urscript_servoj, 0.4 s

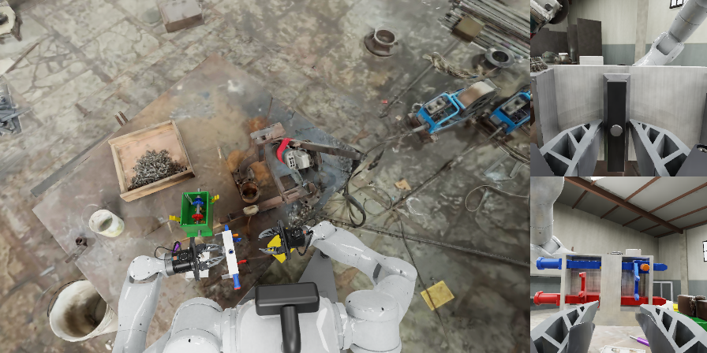R joints -66 -52 22 -81 63 -41 65, 254 47 169, -16 93 32, 99 17 0, 39. L joints 131 -42 -109 -105 -46 -16 -79, 225 188 195, 18 -98 -9, -98 -18 1, 22. Camera 51 39 1213, 41 -2 -91, -5 -100 -1
servoj([-1.1531, -0.9009, 0.3774, -1.4133, 1.1060, -0.7232, 1.1404]) # right
rq_move(129) # right
servoj([2.2849, -0.7333, -1.9068, -1.8396, -0.7942, -0.2868, -1.3873]) # left
rq_move(184) # left

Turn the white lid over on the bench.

rq_move(132) # right
servoj([2.2915, -0.6747, -1.8568, -1.8509, -0.8273, -0.3298, -1.3253]) # left
rq_move(255) # left
